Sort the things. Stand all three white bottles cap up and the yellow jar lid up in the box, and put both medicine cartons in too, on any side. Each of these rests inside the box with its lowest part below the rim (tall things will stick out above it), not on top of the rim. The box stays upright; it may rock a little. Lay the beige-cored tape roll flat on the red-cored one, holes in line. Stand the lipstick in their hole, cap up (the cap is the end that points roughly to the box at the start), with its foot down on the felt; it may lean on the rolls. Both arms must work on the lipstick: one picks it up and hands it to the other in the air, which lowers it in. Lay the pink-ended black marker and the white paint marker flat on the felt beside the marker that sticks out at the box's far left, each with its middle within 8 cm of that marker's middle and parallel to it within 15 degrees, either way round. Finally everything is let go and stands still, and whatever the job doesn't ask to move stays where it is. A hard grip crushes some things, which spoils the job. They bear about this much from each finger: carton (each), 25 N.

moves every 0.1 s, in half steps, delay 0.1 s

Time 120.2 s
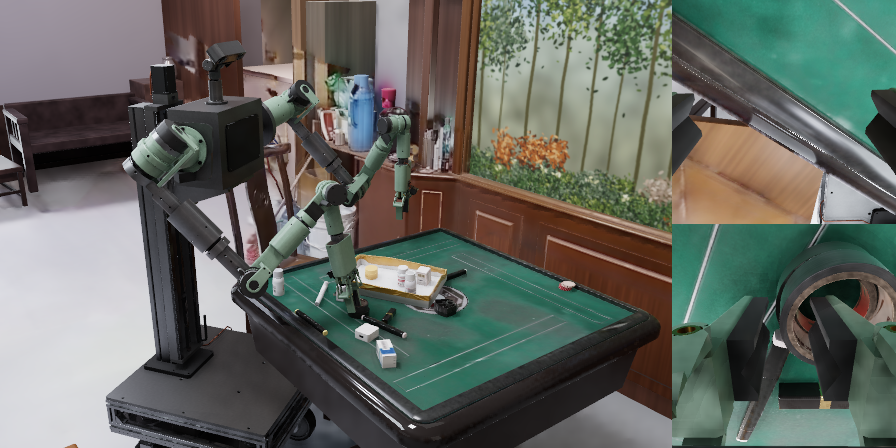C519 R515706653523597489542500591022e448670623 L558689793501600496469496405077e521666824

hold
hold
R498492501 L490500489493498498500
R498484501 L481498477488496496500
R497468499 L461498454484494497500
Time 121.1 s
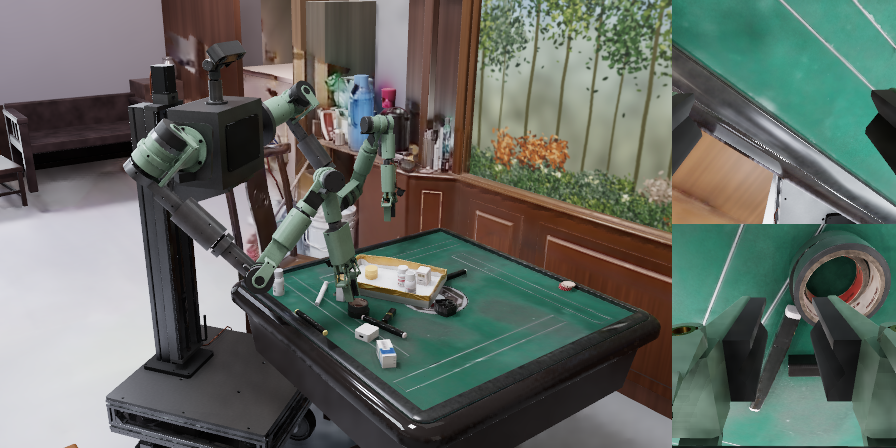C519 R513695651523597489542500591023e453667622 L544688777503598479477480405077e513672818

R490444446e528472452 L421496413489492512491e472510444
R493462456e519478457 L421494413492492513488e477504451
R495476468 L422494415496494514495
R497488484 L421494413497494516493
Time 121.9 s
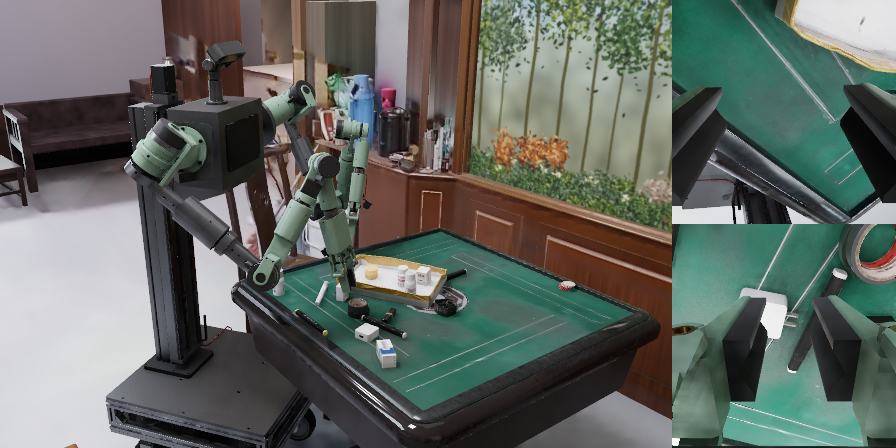C519 R511684640523597489542500591023e458661614 L510686740486595472496471404056e499674791

L421494413504494518495
L421494413505496515493e486484458
L420494416507496513500e510480473
L422494417508498510500
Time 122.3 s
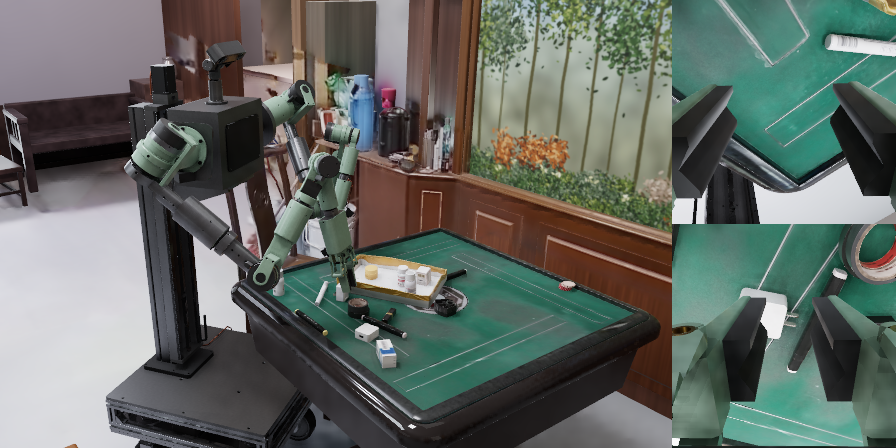C519 R511684640523597489542500591023e458661614 L492684721475593474505475403047e494670778

L424494416508500510500
L422494417510500509500e546454463
Re505494490 L423494419514500510500e556440455
Re504494488 L434494428518502510500
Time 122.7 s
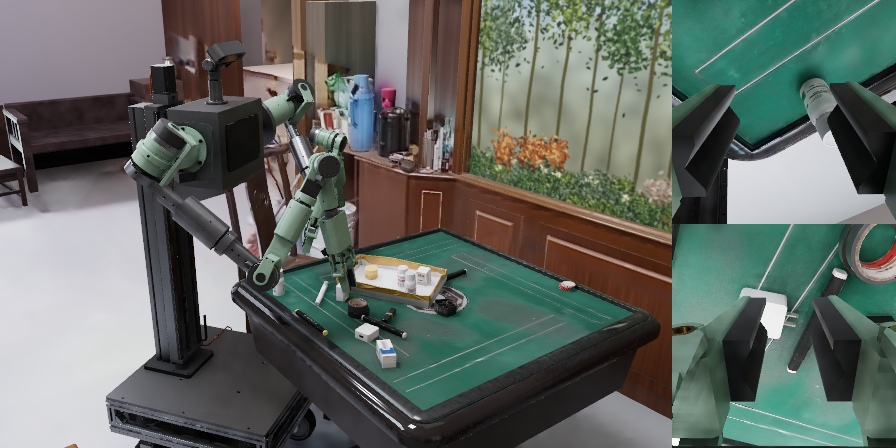C519 R511684640523597489542500591023e458661614 L474683703467593481509483402046e500662770

L441494434521502512500
L458496453518502510500e546428456
L477494470513500508500e536442470
L491496486506500504500
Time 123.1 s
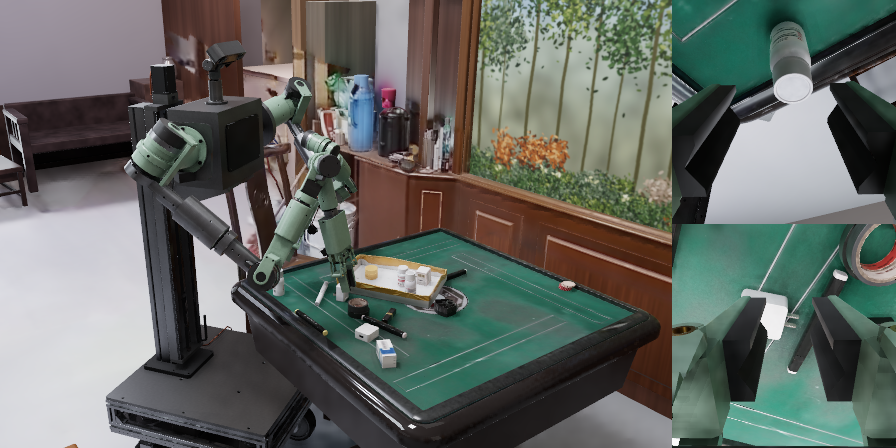C519 R510684640523597489542500591023e459661613 L463683691459591494508498400046e508648759

L499498496
hold
hold
hold
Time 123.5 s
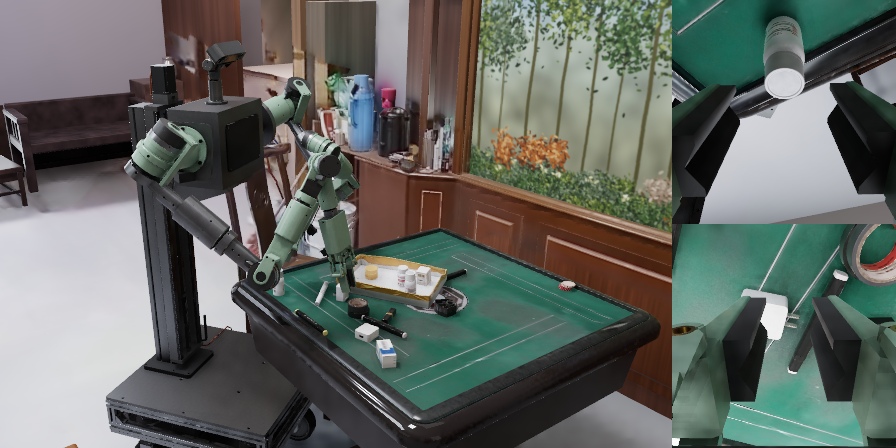C519 R510684640523597489542500591023e459661612 L462682689458591496509499400046e510645758

L494514500
L487526500
L480538498e513500512
L478548497e520496514
L483546500
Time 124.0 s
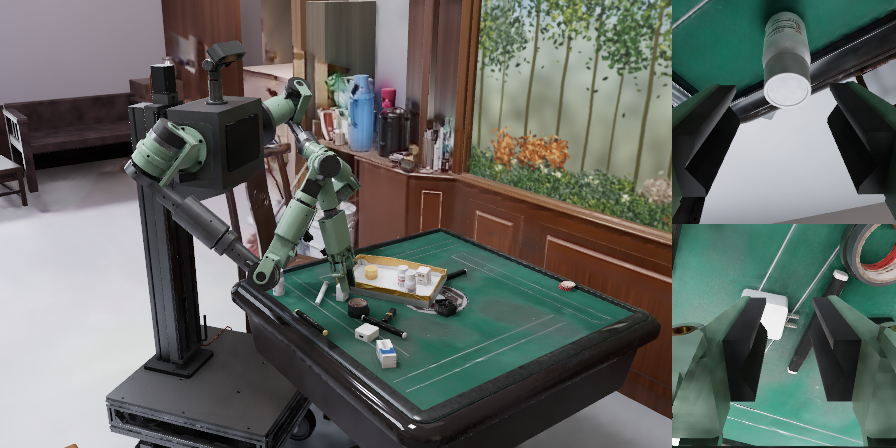C519 R510684640523597489542500591023e459661612 L459689689458591496508499400046e511646760

L483538500
L487526500e517490505
L494516500e529476503
L502506499502500499477
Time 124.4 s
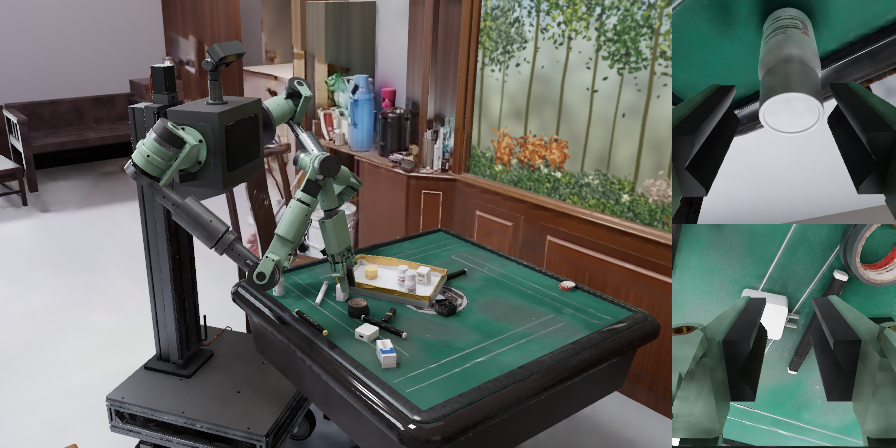C519 R510684640523597489542500591023e459661612 L456696689458591496508499400046e512647762

L500502500502500499477
L500500500500500500486
L500500500500500500495
L500500500500498500495
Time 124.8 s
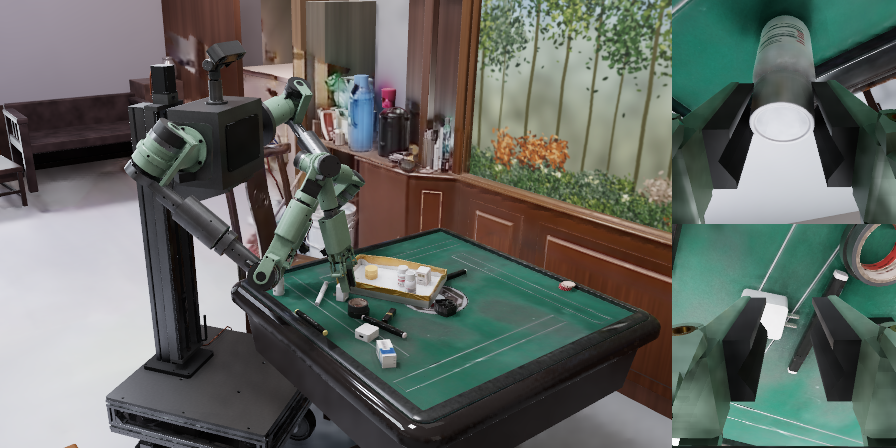C519 R510684640523597489542500591023e459661612 L456697689458591496508500400029e514645762

L500500500500498500495
L500494500500500500505
L500486500
L500470500e527464493
